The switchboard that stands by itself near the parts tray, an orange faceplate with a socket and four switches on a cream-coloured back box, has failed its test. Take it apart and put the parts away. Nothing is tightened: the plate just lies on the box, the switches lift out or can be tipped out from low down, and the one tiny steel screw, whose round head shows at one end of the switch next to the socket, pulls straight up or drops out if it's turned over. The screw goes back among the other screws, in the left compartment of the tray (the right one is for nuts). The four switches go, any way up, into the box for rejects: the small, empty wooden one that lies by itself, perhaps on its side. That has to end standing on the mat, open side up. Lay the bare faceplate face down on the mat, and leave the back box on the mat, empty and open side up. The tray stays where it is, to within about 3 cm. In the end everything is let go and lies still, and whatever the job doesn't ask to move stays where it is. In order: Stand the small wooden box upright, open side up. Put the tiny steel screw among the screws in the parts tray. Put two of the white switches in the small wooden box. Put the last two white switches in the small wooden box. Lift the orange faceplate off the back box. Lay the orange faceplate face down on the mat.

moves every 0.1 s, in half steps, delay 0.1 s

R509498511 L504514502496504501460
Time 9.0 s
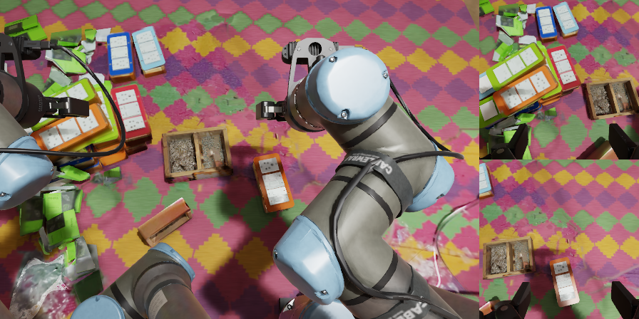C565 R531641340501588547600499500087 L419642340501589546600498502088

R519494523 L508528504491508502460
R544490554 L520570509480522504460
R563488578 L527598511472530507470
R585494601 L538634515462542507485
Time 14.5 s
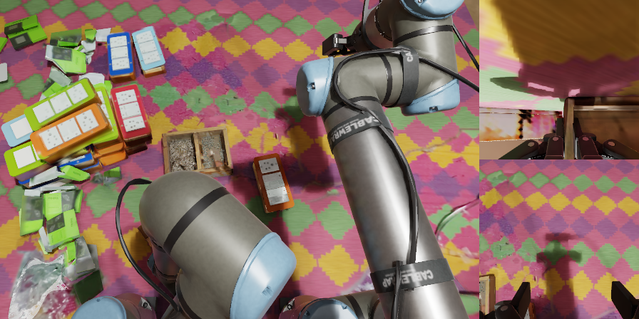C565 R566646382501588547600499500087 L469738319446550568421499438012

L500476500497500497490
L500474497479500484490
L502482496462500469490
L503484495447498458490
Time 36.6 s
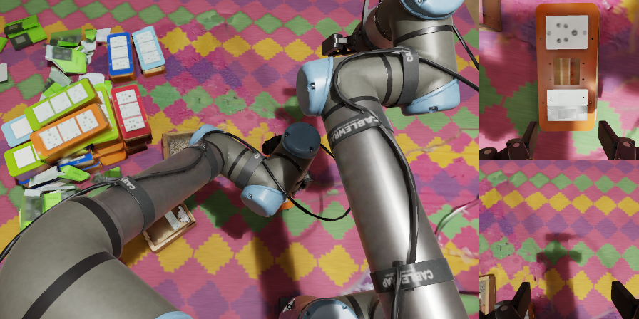C565 R566646382501588547600499500087 L534726327499600500597501523069

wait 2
L499512506
L497524513
L495542517
L494552515
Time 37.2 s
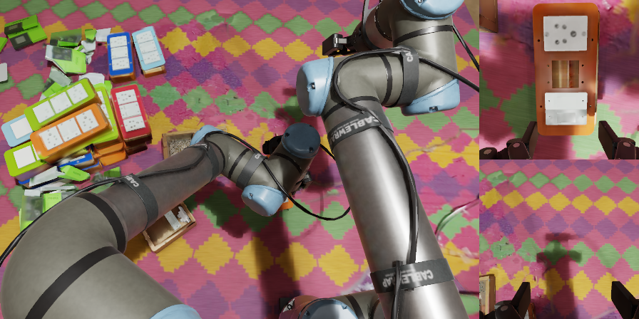C565 R566646382501588547600499500087 L534728328499600500597501523069

L496546508
L498530504
L498518501
L498516501
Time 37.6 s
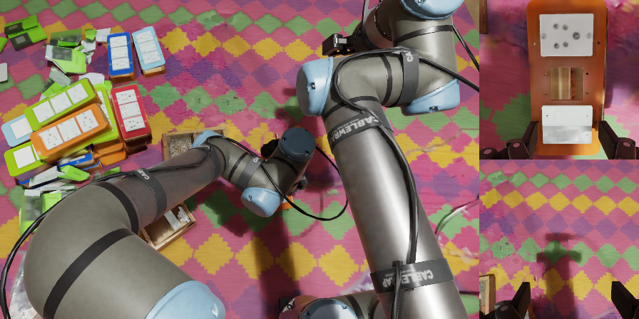C565 R566646382501588547600499500087 L534735330499600500597501523069

L497510500
L497504500
hold
hold
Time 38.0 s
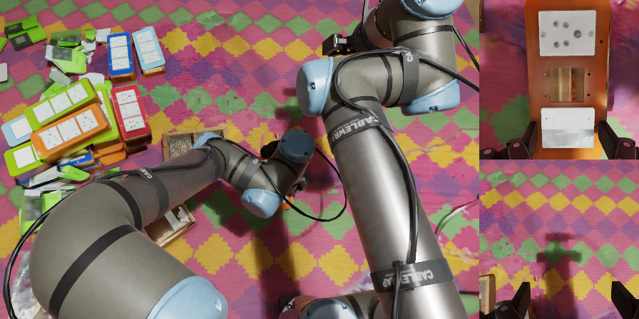C565 R566646382501588547600499500087 L534737330499600500597501523069

hold
L498500501500500500466
L498500501500500500466
L498500501500500500468
L500500500500500500479
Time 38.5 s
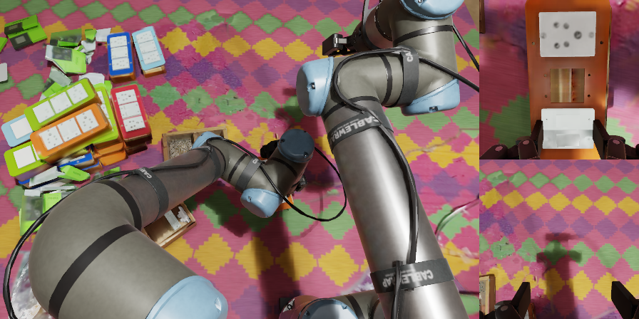C565 R566646382501588547600499500087 L534737330499600500597501523057

L500492500500500500479
L500486500500500500479
L500476500
L501472502
L501458502
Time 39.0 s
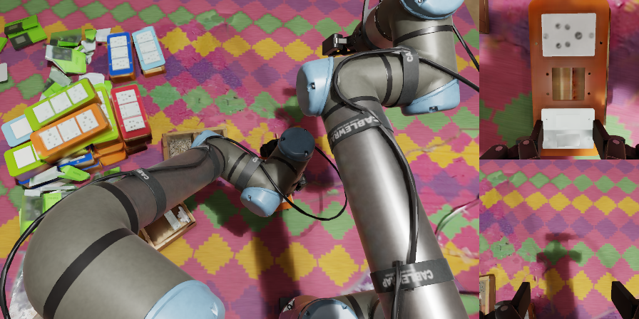C565 R566646382501588547600499500087 L534734330499600500597501523056

L501448502
L501448502
L501458502
L503478503
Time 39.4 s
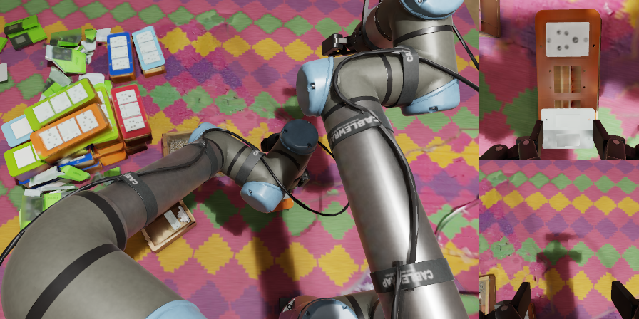C565 R566646382501588547600499500087 L533726330499600500597501523056

L503490503
hold
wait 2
L487496497499506498490
L472494491497512500490
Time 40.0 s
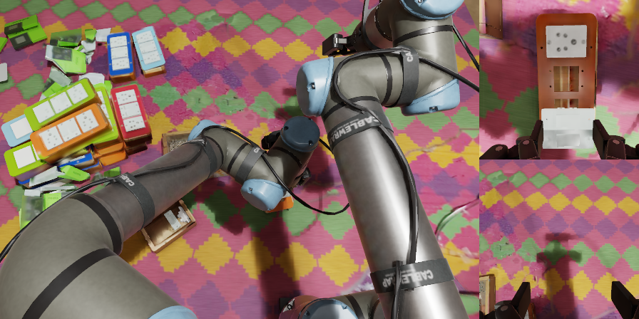C565 R566646382501588547600499500087 L534724330499600500597501522056

L431490479491526502490
L404486470490538503490
L368484461487550506490
L357486457487556506490
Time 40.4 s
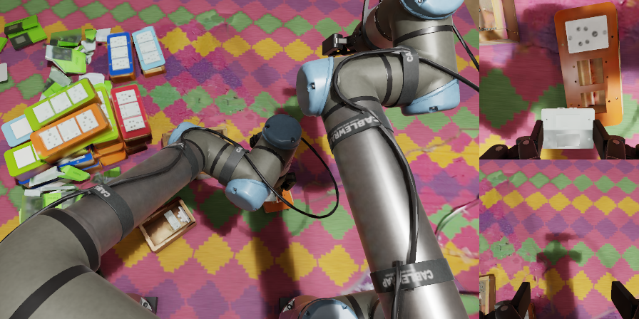C565 R566646382501588547600499500087 L521723326498600495600503505056

L347492454485560507490
L347496454485560504490
L346500453484558505490
L346502453484558505490
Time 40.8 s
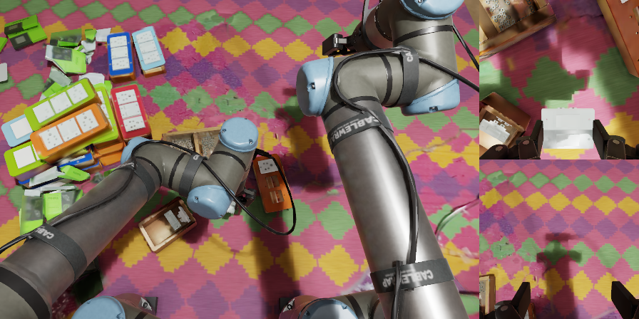C565 R566646382501588547600499500087 L493721318491599488595505468056

L347508454484560505490
L347512454485560504490
L358516458485554504490
L372518463487548506490
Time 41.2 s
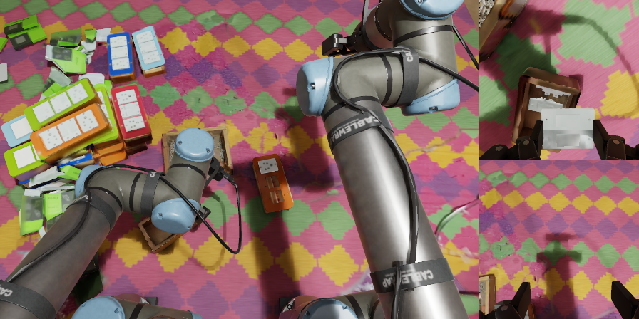C565 R566646382501588547600499500087 L466723310482597483576503435056

L412514474491534505490
L441510481494524502490
L477504493497510500490
L489504496
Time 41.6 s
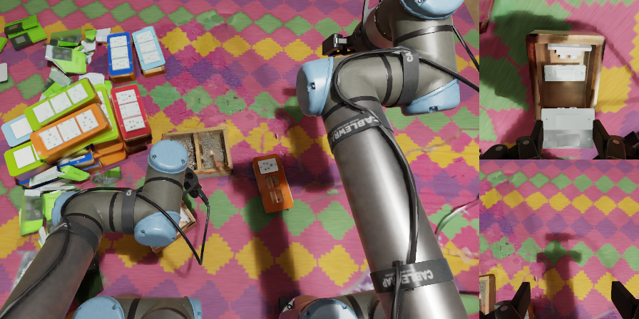C565 R566646382501588547600499500087 L450725306477596482561500421056

hold
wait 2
L504512502
L508524504
L508544504
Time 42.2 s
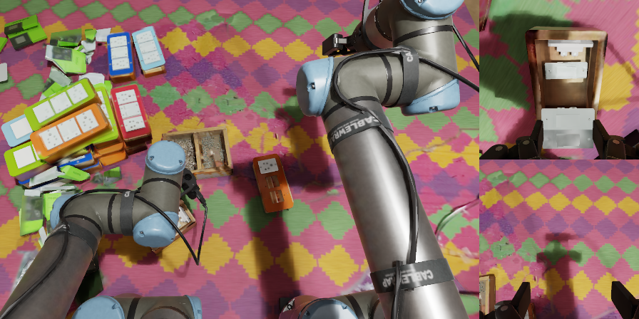C565 R566646382501588547600499500087 L450726306477596482560500420056

L506554501
L503548500
L502532499
L502514499
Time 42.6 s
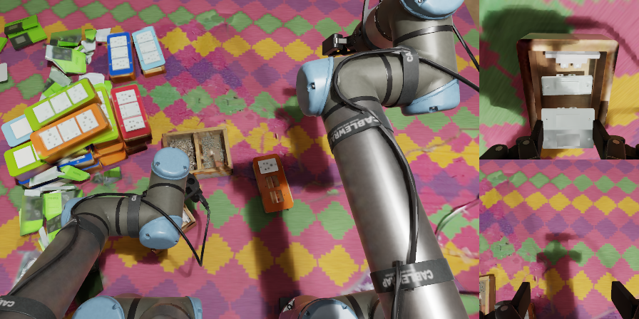C565 R566646382501588547600499500087 L450734306477596482561500420056

L502506499
hold
hold
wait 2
L500500500500498500514
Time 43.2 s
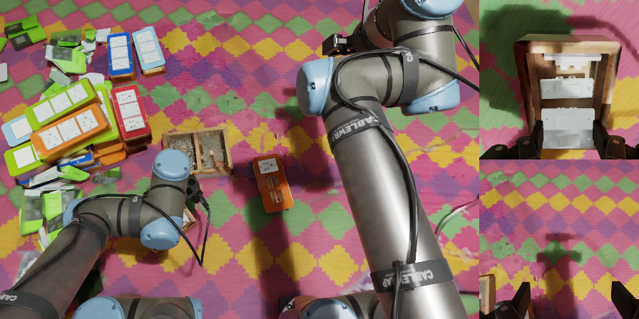C565 R566646382501588547600499500087 L451736306477596482560500420056

L500500500500498500511
L500486500500500500511
L500470500
L521440514502504499500
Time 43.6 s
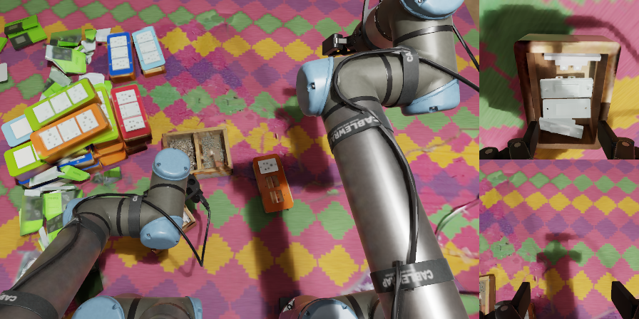C565 R566646382501588547600499500087 L451734306477596482561500421068

L543420527502506496500
L584432553505512491500
L607458568506518488500
L626484578507520487500
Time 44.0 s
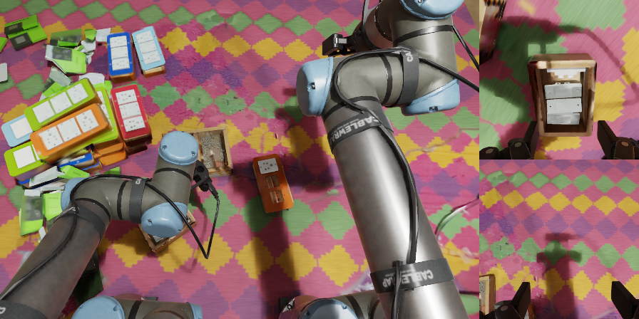C565 R566646382501588547600499500087 L460723312479597485557499418067

L624490580506520488500
L626496578507520487500
L626500578506520488500
L627502577507520487500
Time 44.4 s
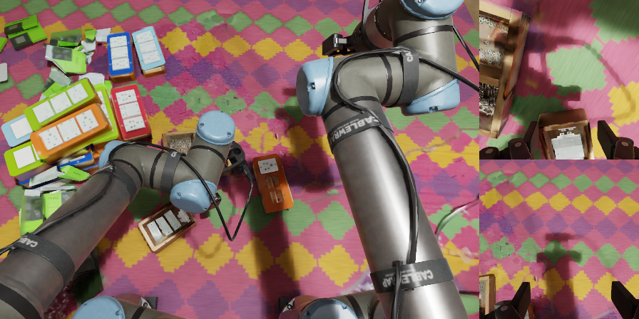C565 R566646382501588547600499500087 L483721327486599491545498411067

L626504578506520488500
L626508578507520487500
L626512578506520488500
L618516572506520488500
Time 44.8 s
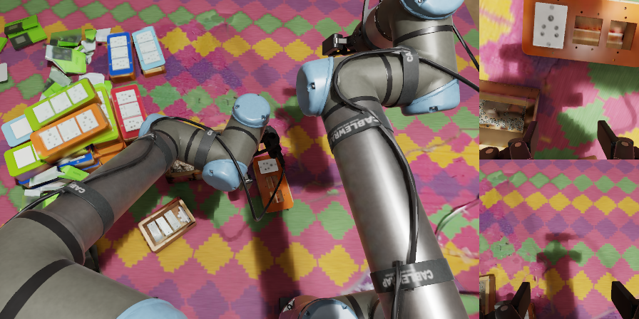C565 R566646382501588547600499500087 L506722341493600496533499406067

L610518568504518489500
L578516548504512492500
L553512534503508495500
L520506512
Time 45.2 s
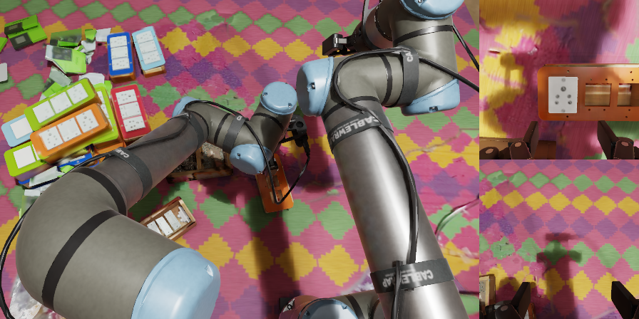C565 R566646382501588547600499500087 L524724352499600500524500403067

L509502505
hold
hold
L506512501500500500488
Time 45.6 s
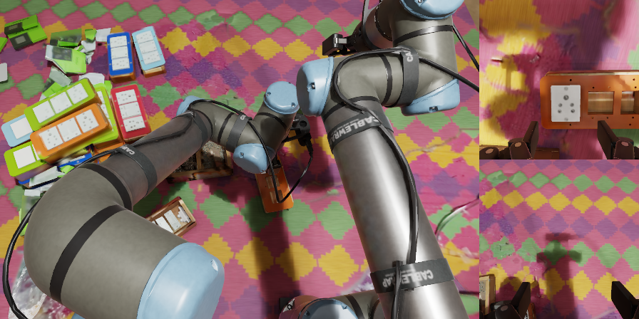C565 R566646382501588547600499500087 L525725353500600500523500403067

L513526503500500500488
L517544505500500500489
L515554506
L510544502
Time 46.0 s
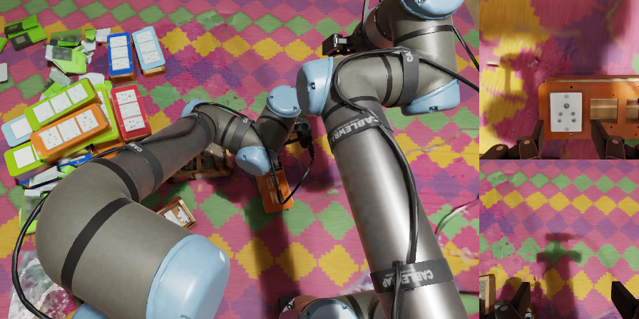C565 R566646382501588547600499500087 L527730354500600500523500403055

L503532500
L499518498
L499516498
L500510500
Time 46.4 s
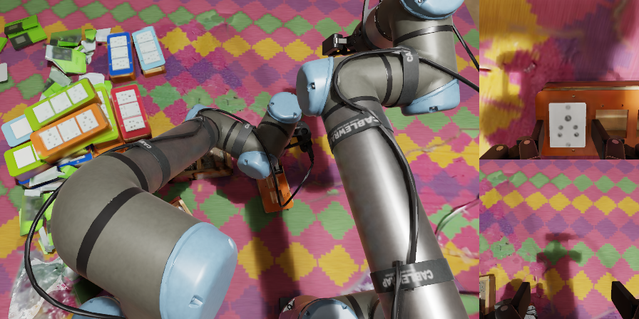C565 R566646382501588547600499500087 L528735354500600500523500403055

L500506500
hold
hold
hold
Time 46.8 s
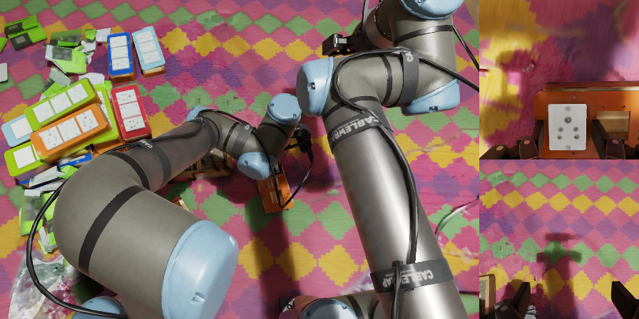C565 R566646382501588547600499500087 L528736354500600500523500403055

L500500500500500500461
L500500500500500500461
L500500500500500500463
L500500500500500500475
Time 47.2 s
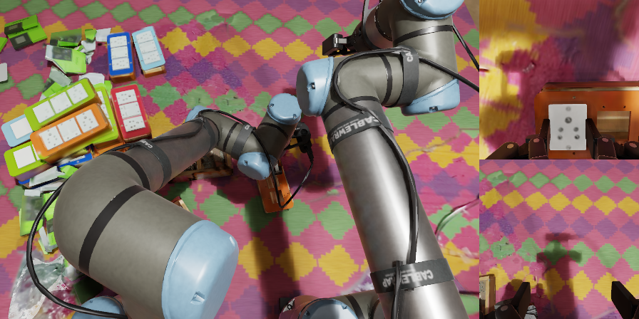C565 R566646382501588547600499500087 L528736354500600500523500403042

L500488500500500500475
L500476500500500500475
L500452500
L501438502
L501438502
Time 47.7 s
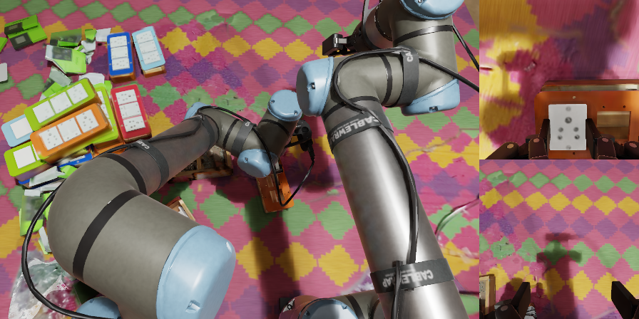C565 R566646382501588547600499500087 L528731354500600500523500403042

L501450502
L500472500
L500486500
L500496500
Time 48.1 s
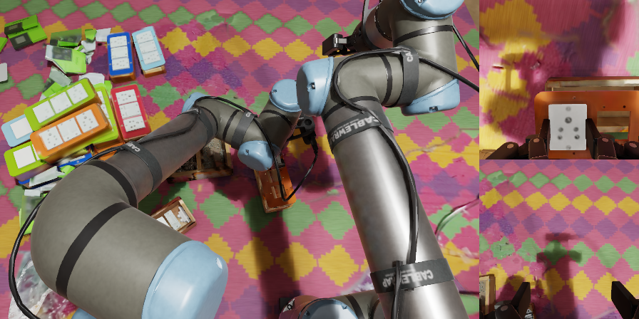C565 R566646382501588547600499500087 L528724354500600500523500403042

L500496500
hold
hold
hold
hold
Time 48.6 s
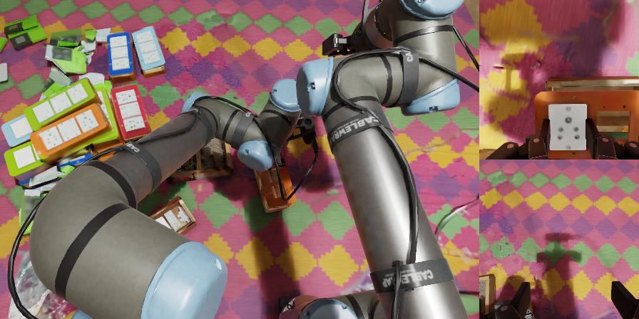C565 R566646382501588547600499500087 L528724354500600500523500403042

hold
R496504498499500506466 L498484504496498498490
R492506496500500510466 L496470511493498495490
R479516494499502524468 L492446525483494485490
R471522490499502534486 L488434530475492479490
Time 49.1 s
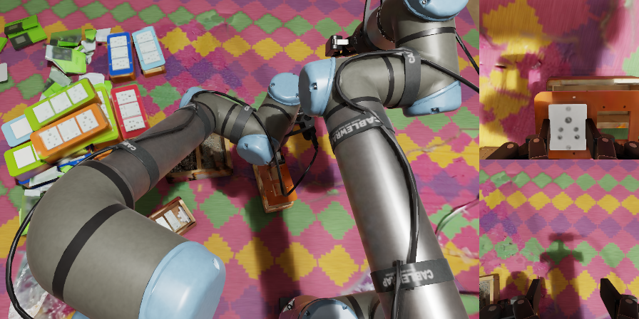C565 R565647382497588547600503500061 L528720355502600497524497403042

R457530486500502551500 L488426539457484463490
R449536482500502560500 L488428539445480455490
R442540480500502567500 L487430544435476445490
R442540480499502568500 L486430543432476445490
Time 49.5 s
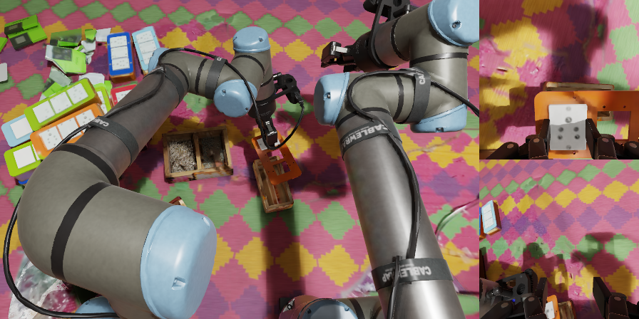C565 R557652379470583547594534499054 L526707361526592471528464411042

R442542480500502570500 L484430547432476442490
R442540480498502571500 L485430548433476443490
R442540480498502571500 L484430549433476443490
R442538480498502571500 L484428549432476445490
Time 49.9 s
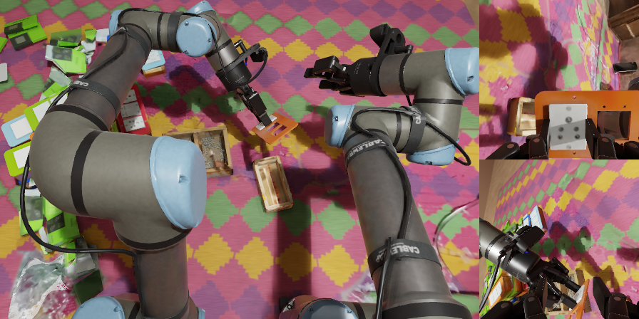C565 R546660376438562548570571498054 L523694369560557445519422440041

R446534487499502562500 L482428551432476442490
R451528494499502555500 L482430551433476443490
R448524509497502538500 L482436548439478447490
R441526517497502528500 L483442545444480453490
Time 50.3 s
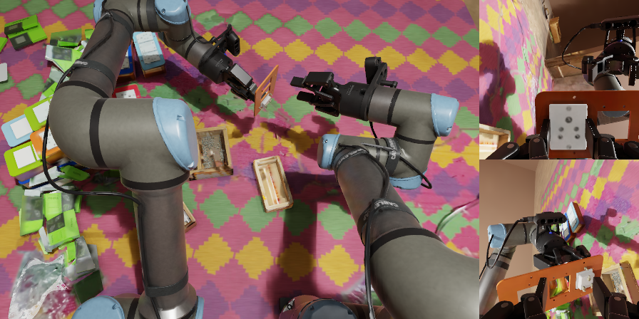C565 R537665374420535549538592497054 L520680377581506441493402480041

R450520520500500516500 L488460533459486466490
R466514515500500510500 L491474523471490477490
R485504507 L496492511487496490490
R493502503 L497498505495498497490
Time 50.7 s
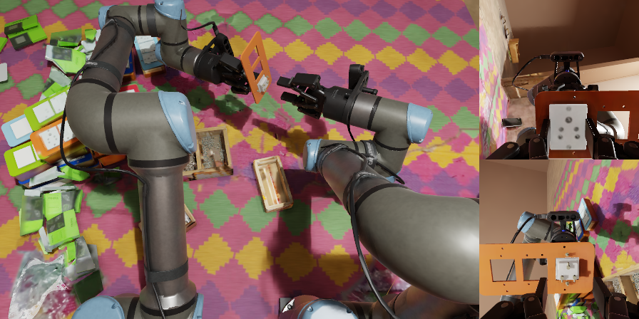C565 R529668377417526549528596497054 L519672383584476451473404502041

L498504501
L498504501
hold
hold
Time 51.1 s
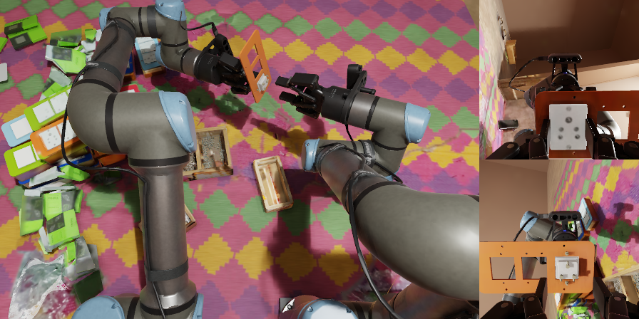C565 R529668377417526549528596497054 L518672383584475451473404503041

R489502506
R480504511
R465510521
R457512527500502500500
R462512523
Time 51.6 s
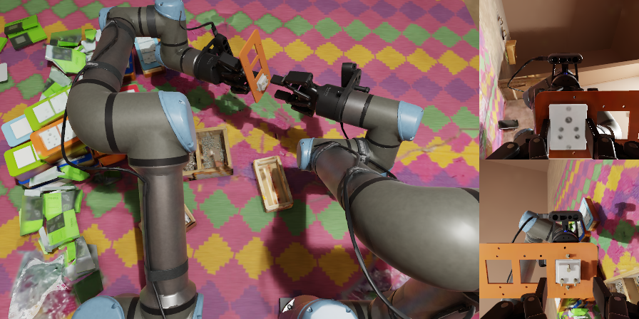C565 R525669379417526549528596497054 L518672383584475451473404503041

R474508516
R486504509
R488502507
R493502503
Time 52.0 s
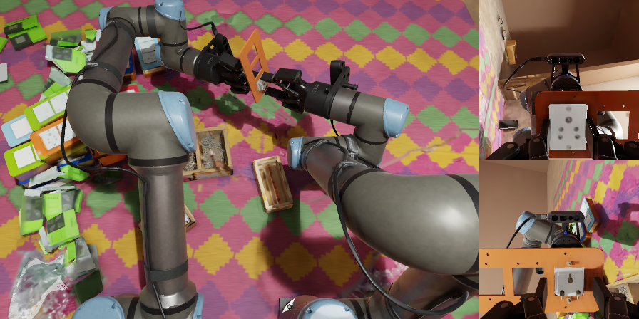C565 R520671382417526550528596497054 L518672383584475451473404503041

R496502501
hold
hold
R500500500500500500460
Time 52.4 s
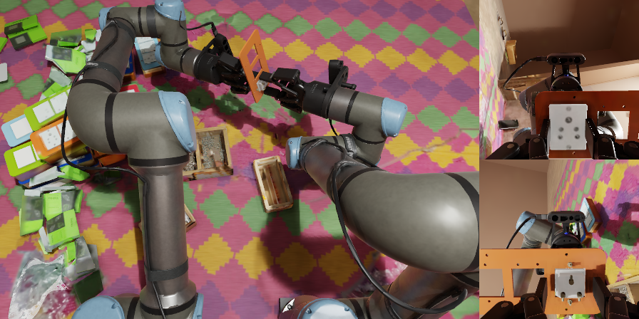C565 R519671382417526550528596497054 L518672383584475451473404503041

R501500502500500500460
R500500500500500500460
R500500500500500500475
R500500500500500500476
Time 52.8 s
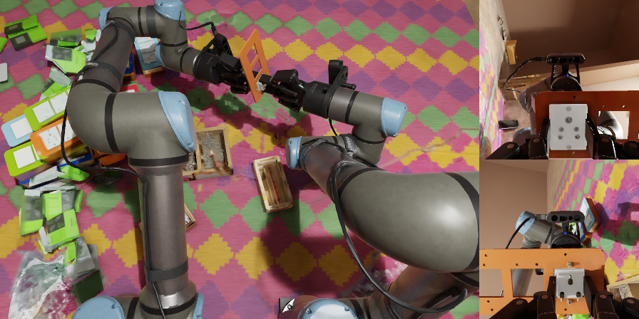C565 R519671383417526550528596497034 L518672383584475451473404503041

R500500500500500500476
R500498500500500500476
hold
L500500500500500500540
L500500500500500500540
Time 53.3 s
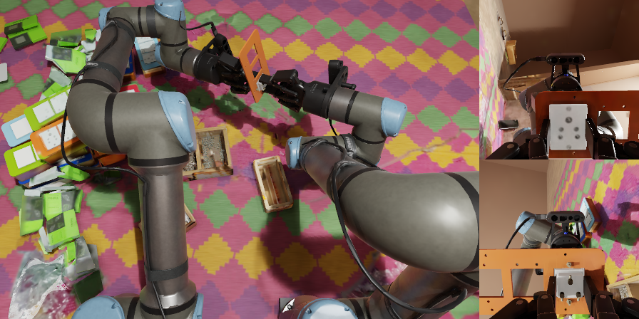C565 R519671383417526550528596496033 L518672383584475451473404503041

L486504509500500500540
L471508518500500500536
L435512525502496506524
L409512525504494512512
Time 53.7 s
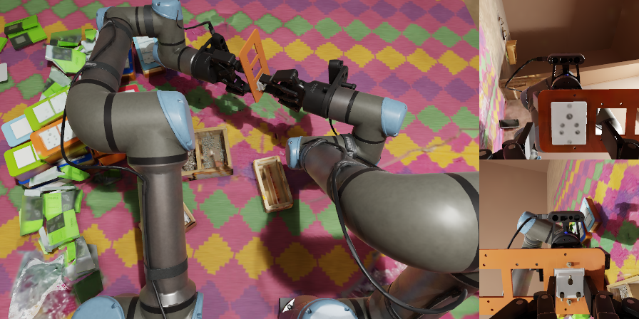C565 R519671383417526550528596497033 L515674385584475451473404503081

R511500494497502497490 L385496501515480534500
R523498487495504494490 L379478478523472554500
R526528491481508480490 L367464454530460571500
R523556502471510467490 L360464451529460574500
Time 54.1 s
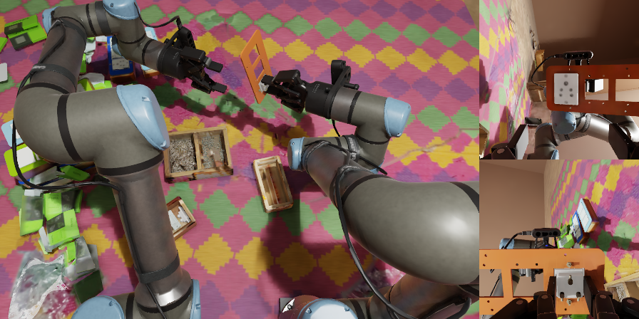C565 R522671381419530550531595493033 L495674384592500462497400491087

R511600517458514452490 L355464448531458576500
R506622526453516445490 L353464449531458576500
R500640531448518439490 L352462448531458576500
R502640532445520439490 L352462448531458576500
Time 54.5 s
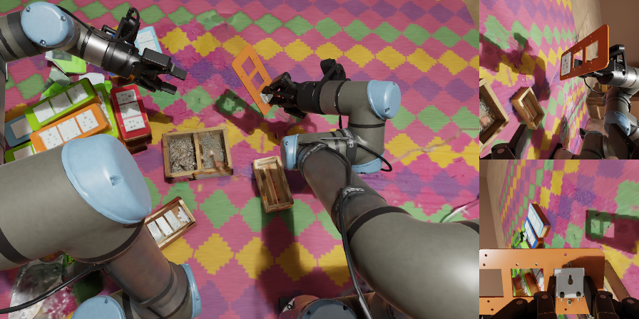C565 R524689384437564544555577467033 L469668376587549490547414479087

R501640530444520437490 L352462448529458577500
R504642530444520437490 L350464449530458578500
R503634529449518441490 L349464447531460576500
R503626526452516444490 L352462448531460576500
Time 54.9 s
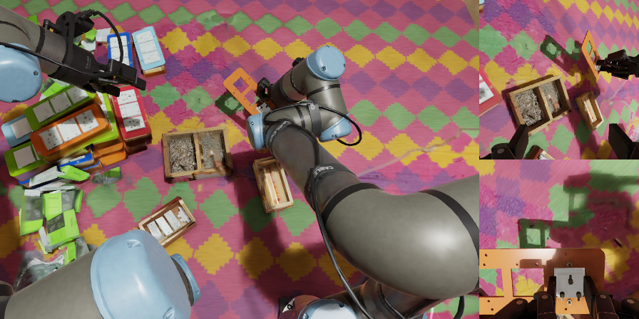C565 R524714390473594522571534439033 L442661367552583522586451483087

R501610517464512459490 L370466454527464565500
R500602510474508472490 L388470460523468556500
R501584502487504487490 L423480472515480537500
R500570500494502492490 L450486479510486525500
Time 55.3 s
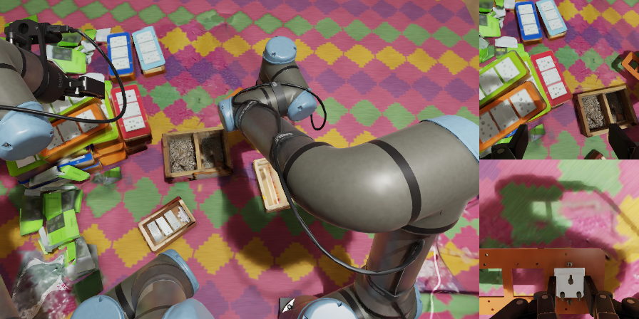C565 R525733393498600502571503429033 L419656359509590543600490498087

R502548499 L480494491504494512500
R500538497 L491498495503496503500
R502524499
R500520497
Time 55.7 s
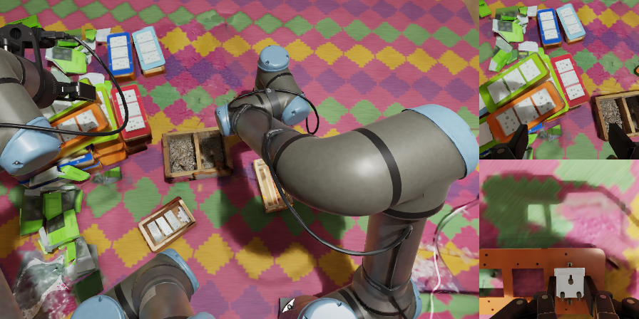C565 R525742393500600501570500429033 L414655357501589546600498502087

R502512499
R502508499
R502504499
R502504499
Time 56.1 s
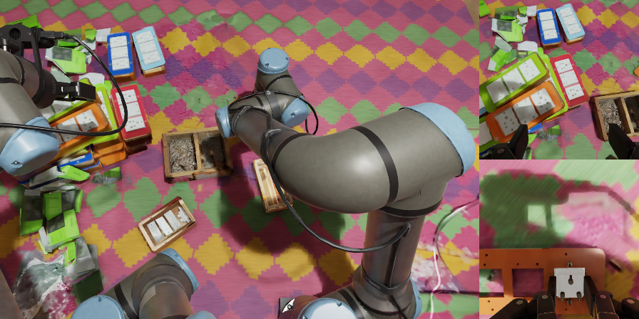C565 R525743393500600501570500429033 L414655357501589546600498503087

R502504499
hold
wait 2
R500502500500500500540
R500500500500500500540
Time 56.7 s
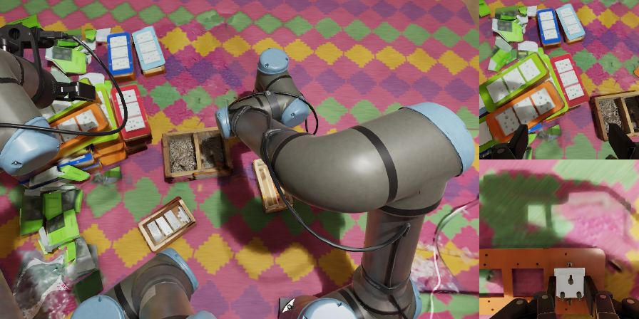C565 R525743393500600500571500429033 L414654357501589546600498503087

R500484500500500500540
R500466500500500500540
R498420501500500500530
R498390501500500500517
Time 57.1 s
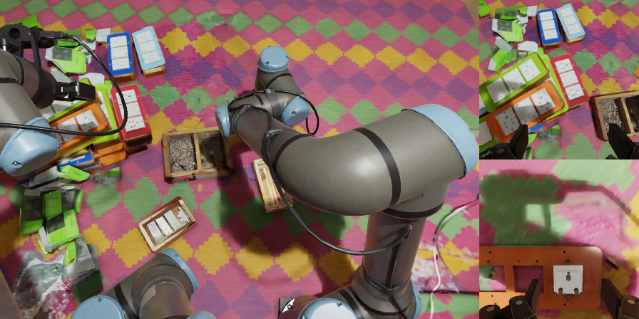C565 R525740393500600500571500429077 L414654357501589546600498503087

R498364501
R498362501
R498392501
R498424501
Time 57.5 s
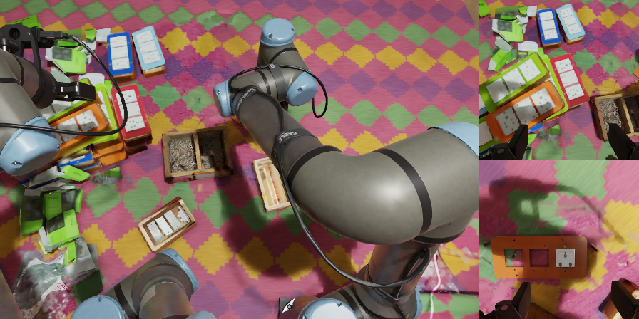C565 R525718393500600500571499429087 L414654357501589546600498503087

R498468501
R498482501
R498496501
R498496501
